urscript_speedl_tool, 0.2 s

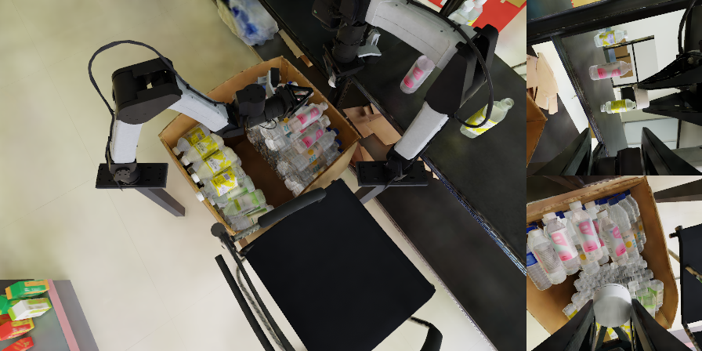R 201 651 510, 2 100 -3, 36 -4 -93, 30. L 122 690 482, 89 8 45, 16 -98 -14, 41. Camera 829, 0 94 33, 100 0 0

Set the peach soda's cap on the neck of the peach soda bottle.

speedl(in_tool([0.145, 0.001, -0.010, 0.05, -0.03, 0.52]), a=5) # right
rq_move(188) # right
speedl(in_tool([-0.009, -0.030, -0.025, 0.07, -0.04, 0.55]), a=5) # left
rq_move(127) # left
